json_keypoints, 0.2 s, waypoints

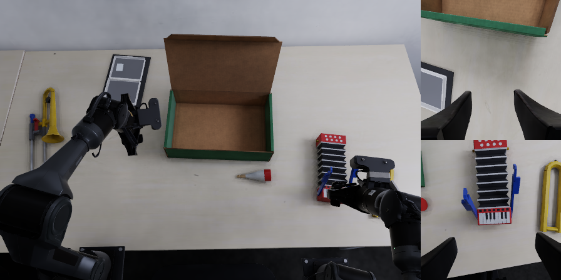R 197 -333 166, 34 -3 -94, -7 -100 0, 93. L 365 233 122, 26 -1 -97, -95 -19 -26, 49. Camera 9 -2 911, 39 3 -92, 5 -100 -1
{"right": {"points": [156.0, -330.0, 279.2, 200.6, -276.8, 166.2, 193.2, -389.7, 166.8]}, "left": {"points": [333.8, 233.7, 237.7, 332.6, 226.5, 113.1, 397.7, 239.8, 130.7]}}

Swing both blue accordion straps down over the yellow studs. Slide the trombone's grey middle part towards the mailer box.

{"right": {"points": [156.1, -329.9, 279.4, 200.7, -276.2, 166.3, 193.2, -390.1, 166.9]}, "left": {"points": [348.2, 262.5, 242.8, 347.2, 256.0, 118.0, 412.9, 270.1, 136.1]}}
